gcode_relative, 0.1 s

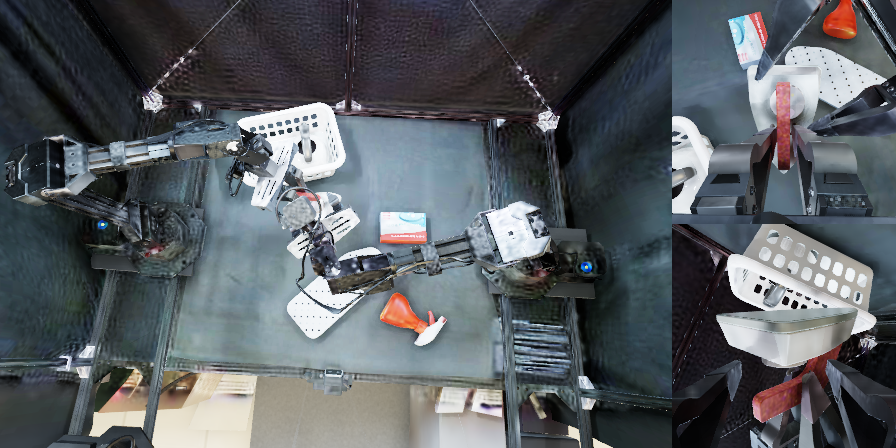R 39 60 238, 82 25 -51, -46 82 -35, 62. L 54 88 238, -13 -48 -87, -97 26 0, 9. Camera -266 -4 1051, 31 2 -95, 6 -100 0

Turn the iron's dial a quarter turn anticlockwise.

T2 G91 G1 X0.0 Y0.0 Z0.0 A0.0 B0.0 C0.0 S0.0
